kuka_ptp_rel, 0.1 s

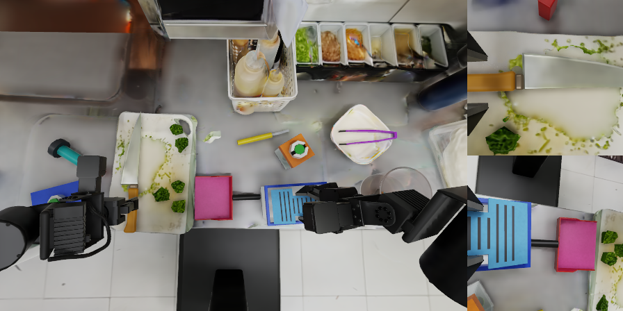R joints -94 -83 111 -149 -38 47 39, 251 -177 164, -3 43 -90, 100 8 0, 48. L joints -28 84 -61 -134 128 30 62, 252 281 71, 13 0 -99, 1 -100 0, 46. Camera 293 -6 707, 14 -1 -99, 0 -100 1

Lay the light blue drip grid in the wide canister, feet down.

R: PTP_REL {A1 0.31, A2 0.16, A3 0.27, A4 0.43, A5 0.44, A6 -0.35, A7 -0.05}
R: GRIP(35.7)
L: GRIP(47.5)
